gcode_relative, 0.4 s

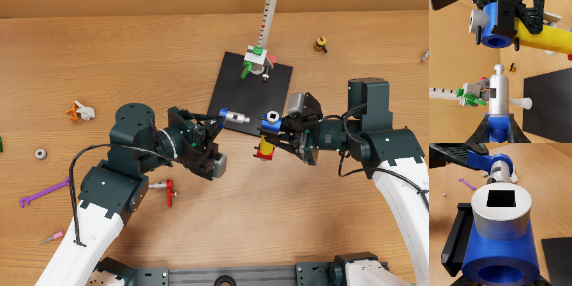R 277 -79 261, 21 89 -41, 95 -29 -14, 28. L 288 27 297, 48 -81 -33, -47 7 -88, 14. Camera 34 43 928, 32 -1 -95, -3 -100 0

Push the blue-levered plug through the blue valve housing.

T1 G91 G1 X-0.2 Y-0.1 Z-0.3 A0.0 B0.0 C0.0 S0.0
T2 G91 G1 X-0.7 Y-8.2 Z2.2 A0.0 B0.0 C0.0 S0.0
